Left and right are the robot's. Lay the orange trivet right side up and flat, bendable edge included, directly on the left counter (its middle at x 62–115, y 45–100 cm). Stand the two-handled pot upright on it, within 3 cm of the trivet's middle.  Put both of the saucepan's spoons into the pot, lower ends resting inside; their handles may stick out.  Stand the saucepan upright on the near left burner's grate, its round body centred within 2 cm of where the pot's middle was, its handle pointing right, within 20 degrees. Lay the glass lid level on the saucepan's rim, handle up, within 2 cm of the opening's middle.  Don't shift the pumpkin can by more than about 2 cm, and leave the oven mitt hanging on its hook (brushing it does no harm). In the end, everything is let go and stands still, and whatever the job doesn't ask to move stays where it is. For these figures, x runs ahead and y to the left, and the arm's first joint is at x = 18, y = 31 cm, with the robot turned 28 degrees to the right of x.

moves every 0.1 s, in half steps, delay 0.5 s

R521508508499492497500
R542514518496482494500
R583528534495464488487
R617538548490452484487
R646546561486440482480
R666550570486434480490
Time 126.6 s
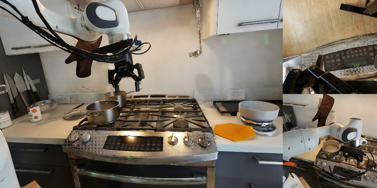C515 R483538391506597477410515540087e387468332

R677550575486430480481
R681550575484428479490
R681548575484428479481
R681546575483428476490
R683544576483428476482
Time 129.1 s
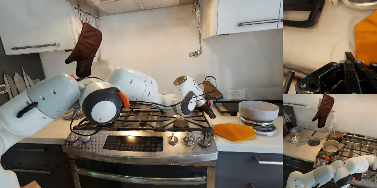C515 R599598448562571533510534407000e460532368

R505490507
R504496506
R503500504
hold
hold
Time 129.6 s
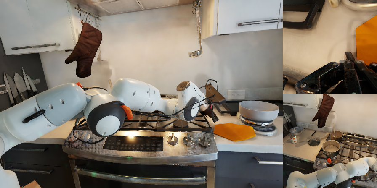C515 R602599449564569534511535407000e461541369

hold
hold
hold
hold
hold
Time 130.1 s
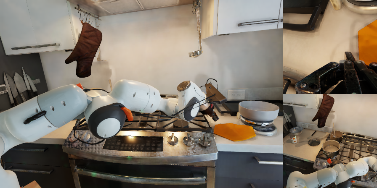C515 R602598450564568535512537408000e461542370

hold
R496506503
R496510507
R496512507
R497516505
R502518501
R503516499
R504518497
R503518499
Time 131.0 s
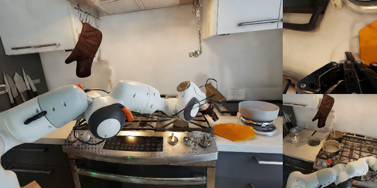C515 R602599451564568536513537408000e461543370

R503516499
R503516499
R504516500
R503518499
R503524499
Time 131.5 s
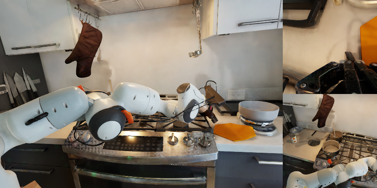C515 R602602451563569536512537408000e461545370

R501530498
R499532497
R497538496
R500500500500500500500
R500500500
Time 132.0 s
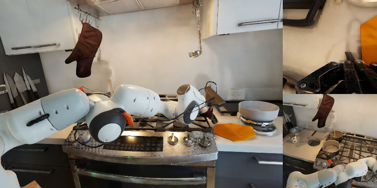C515 R602603451564568536512537408000e461547371

hold
hold
R501506489
R504512478
R507512463
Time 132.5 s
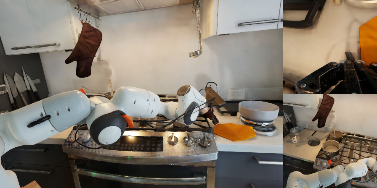C515 R603603451565567536512537408000e461549371

R510510452
R511508445
R507508441
R506512434
R505514427
R504516424
R502516423
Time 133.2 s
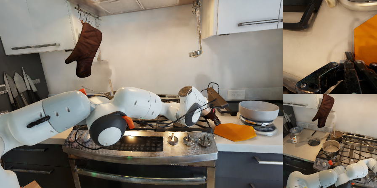C515 R605603447565567536512538408000e462548369

R499516428
R497516434
R492516452
R500500500500500500500
hold
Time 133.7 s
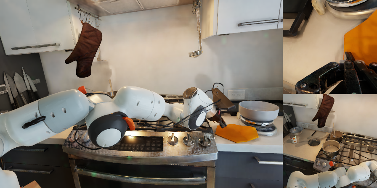C515 R608602438566566537512538408000e464546364

R498500504
R497502505
hold
hold
hold
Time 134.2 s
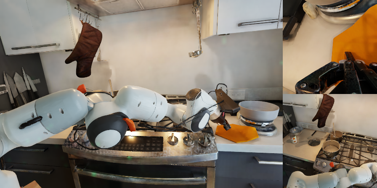C515 R609602434566566536512538408000e464544362

hold
R498484504495504497500
R498468508490506497500
R488468525479512492500
R479470539471516490500
R472482549466520488500
R470490548464522487500
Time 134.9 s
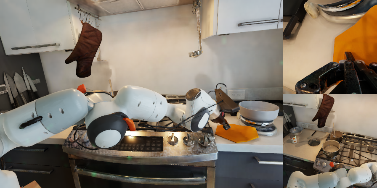C515 R609602435566566536513538408000e464544364

R480500528470518488500
R491508509478514489500
R503514488488510492500
R514520476492508494500
R516524472495506496500
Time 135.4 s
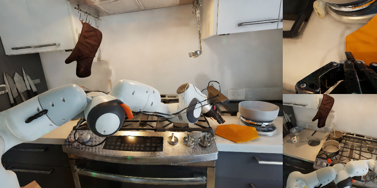C515 R605600444572566521508523403000e460543371

R515524478497506496500
R512516484497506496500
R510516485
R508516484
R506516483
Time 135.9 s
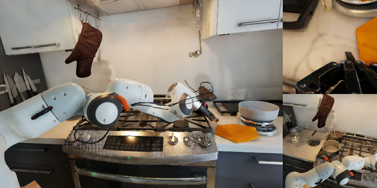C515 R602602447574566512504514401000e457544378

R506516483
R504516482
R503518484
R503518484
R503518486
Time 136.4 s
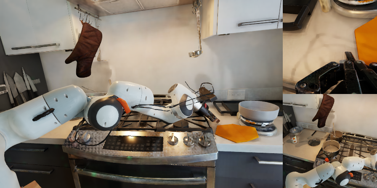C515 R603602448575565512504514401000e458546377

R502518487
R500518491
R496516498
R494512504
R493512505
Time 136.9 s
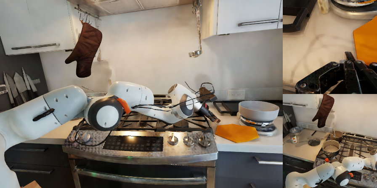C515 R604601446576564510502513401000e458547377

R493512505
R490508506505496509500
R487504505507494517500
R482500505512492526500
R478494505514490531500
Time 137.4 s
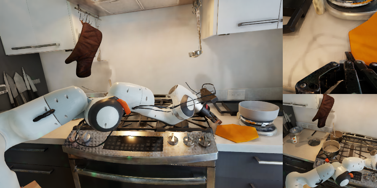C515 R605602445576564509501512401000e458547376

R479494507511490528500
R480500508508492524500
R481504511505492518500
R485510513504492515500
R487510514504492511500
R489508513505494509500
R490508511504494506500
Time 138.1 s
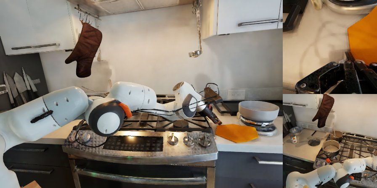C515 R604603444567572515501519402000e459547374

R490508511504494506500
R490508511504494506500
R490508511504494506500
R490508511504494506500
R490508511504494506500
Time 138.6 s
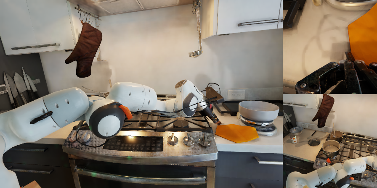C515 R603603444565574515500520402000e460547374

R490508511504494506500
R490508511504494506500
R492510503504492506500
R493510492503492508500
R495510482501490507500
R497510470500488509500
R498512459498486508500
R501512447496486507500
R501512438494486508500
R499514433494486508500
R498514432493486510500
R495516433493486510500
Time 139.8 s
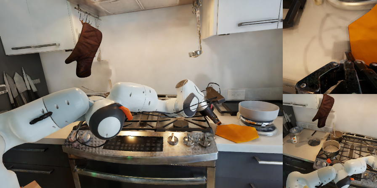C515 R603603443564575518503521402000e460547373

R494516435493486510500
R491516437493484510500
R500500500500500500500
R500500500
R495492511
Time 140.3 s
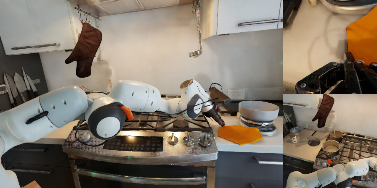C515 R606603435562576520508519402000e462544369

R492492521
R492492521
R492492521
R492492521
R492492521
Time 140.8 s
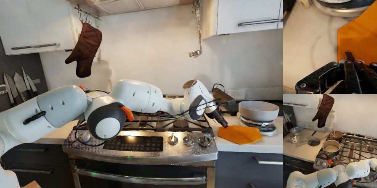C515 R606603433562576520508519402000e462543367

R492492521
R492492521
R494492517
R497492510
R502492501
R505492494
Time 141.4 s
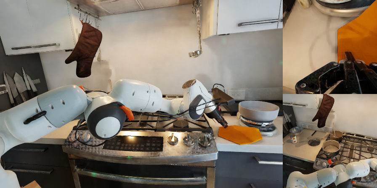C515 R606603434562576519508518402000e462543368

R506492492
R506492492
R504494493
R502496496
hold
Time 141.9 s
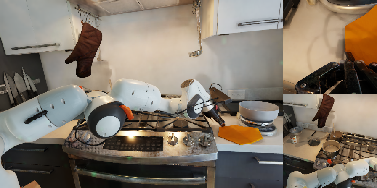C515 R605603437562576520508518402000e461543369

hold
hold
hold
hold
hold
hold
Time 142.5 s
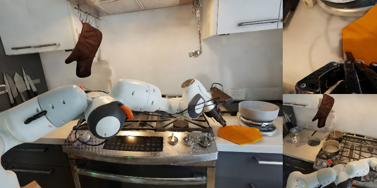C515 R605602436562576520508519402000e462543369

hold
R501484498495496497515
R502470496489496495515
R506472492482494491535
R509478487474492489526
R511492481469492487540
R514500480467492486540
R515506483467492486540
R516510486469492487540
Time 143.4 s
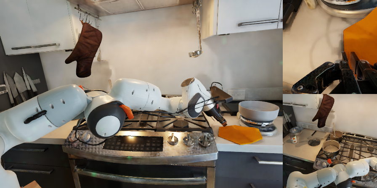C515 R606599436563575520510517402015e461542369

R512516493471492486538
R511522496476492486529
R507520499481494489519
R508512502489496490510
R507502504493498492500
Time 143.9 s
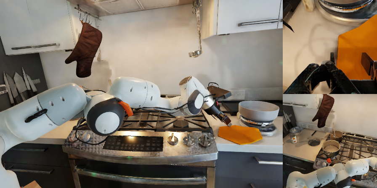C515 R608598433567574511515500401059e461542370

R509498504495498493500
R509498504495498493500
R507500504495498493500
R505504503496500494500
R504504502
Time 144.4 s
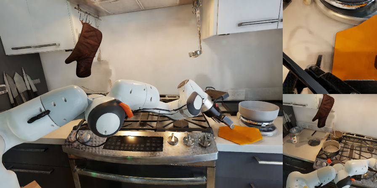C515 R608601432569573506518492402088e461545371

hold
hold
R503496499
hold
hold
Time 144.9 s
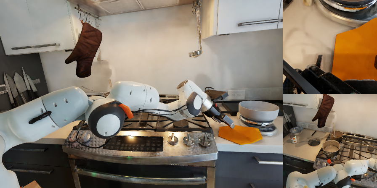C515 R609601433570571505519488403088e461547371

hold
hold
hold
hold
R498508499
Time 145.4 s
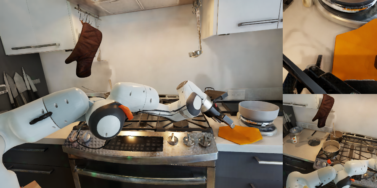C515 R609601433571570505518489402088e461548372

R499512497
R499516497
R500518496
R500516496
R502516496
R502514496
R502514496
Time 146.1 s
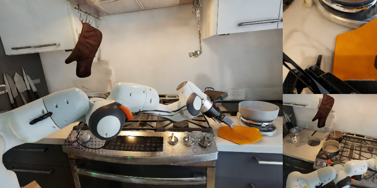C515 R609602433571570505518489402088e461548372

R504512495
R504514495
R503514495
R503514495
R501514494e502520496
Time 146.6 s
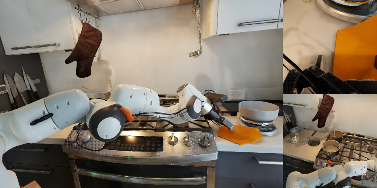C515 R609605432571570505518489402088e461549372

R501514494
R500516496
R498516495
R498514495
R500500500500500500500
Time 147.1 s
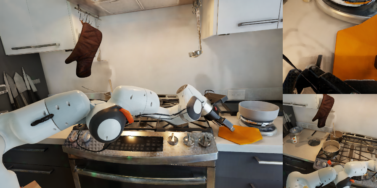C515 R609605432572569505518489402088e461551371

hold
hold
hold
R501502494
R501506489
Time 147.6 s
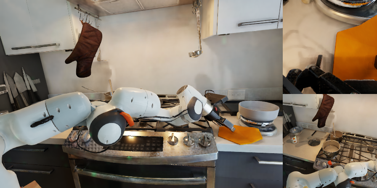C515 R610605432572569506518490402088e461552371

R502508483
R503508481
R501510480
R498510481
R497510483
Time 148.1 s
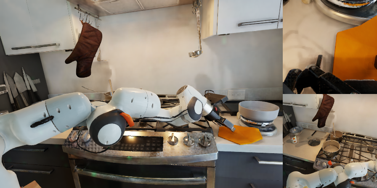C515 R610605432573569506518490402088e461552370

R495510482
R493510479
R493510479
R492510476
R490510475
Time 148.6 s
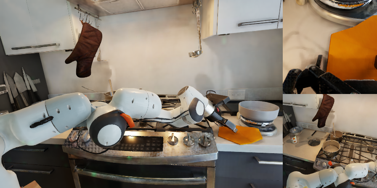C515 R611605429574568506517490402088e462552369

R490510475
R490510471497500505500
R491510469497500505500
R490510466497500505500
R491510464497500505500
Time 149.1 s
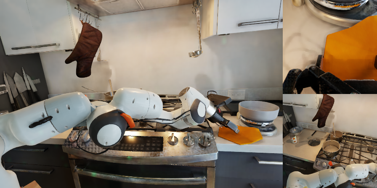C515 R612605428574567507518491402088e462551368

R492510463496500507500
R492510463495500506500
R491510464495500506500
R489510468495500506500
R489510468496500505500
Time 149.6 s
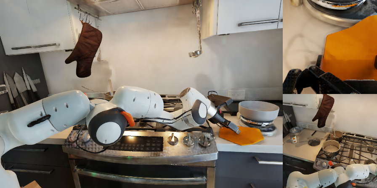C515 R613605426574567508518491402088e463549367

R490510466496500505500
R489510463496500505500
R490510466495500506500
R488510470495500506500
R487510476495500506500
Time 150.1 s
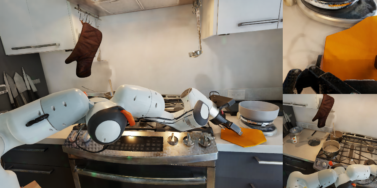C515 R613605423574567507518491402088e463547366

R486510478495500506500
R486510480495500506500
R486510480496500505500
R487510480496500505500
R487510480496500505500
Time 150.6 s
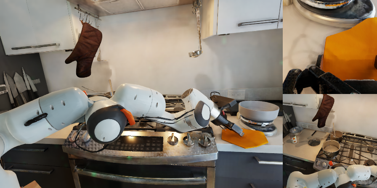C515 R614605421574567507518492402088e463545365

R486510482496500505500
R487510480496500505500
R486486482501502507500
R486462484505504509500
R484428479517510515500
R481394475530516521500
R475396456546524529490
R466412443557528534490
R456440431563528540484
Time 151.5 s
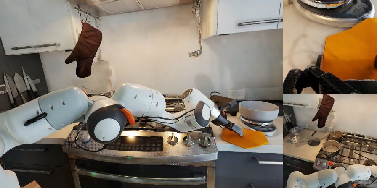C515 R613605420574567508517492402088e464543364

R449462426567528541492
R444472428569528541486
R441474433569528541493
R433486436570528539489
R429498436569528536495
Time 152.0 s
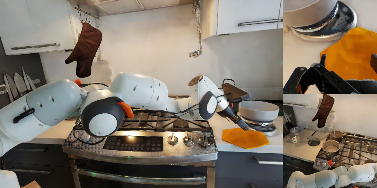C515 R614590412567572518501524403075e464533355

R420528441560524532495
R414552444552522526500
R417558460540516519500
R426554475529510514500
R445532493516504508500
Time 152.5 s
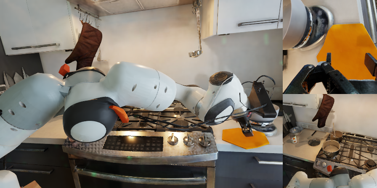C515 R610588396555573541471562428056e464524337

R463512507508500502500
R475498515
R481492515
R483492512
R484494505
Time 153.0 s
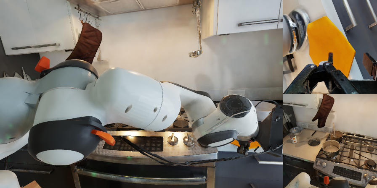C515 R600598385551568553453573451055e462521321

R486496502
R487496498
R490494497
R493494496
R497496496
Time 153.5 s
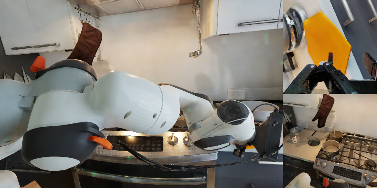C515 R599598387551566555453575453055e461521319

hold
R501504498
R503506499
R503506499
R503504499
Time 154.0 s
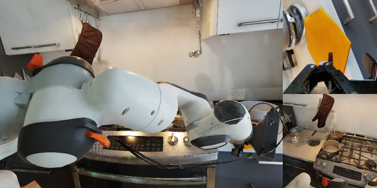C515 R597597387551567555454575452055e460519318

R504502502
R504500502
R504500502
R504500502
R504500502
